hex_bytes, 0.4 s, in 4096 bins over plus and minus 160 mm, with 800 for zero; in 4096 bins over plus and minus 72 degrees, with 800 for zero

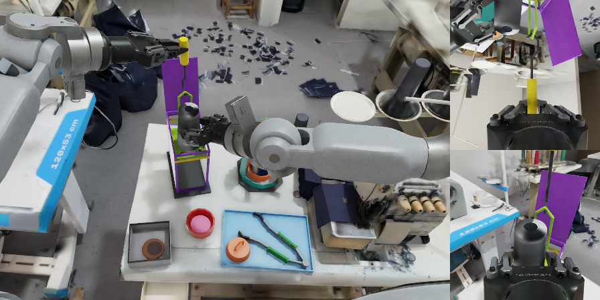R -42 626 578, -58 53 62, 72 0 69, 56. L -60 432 624, 76 30 57, -60 1 80, 18. Camera 854, 6 78 63, 100 -8 0

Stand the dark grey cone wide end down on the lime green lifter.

7EC7F47FC8008008003CA800800800800800800FFF
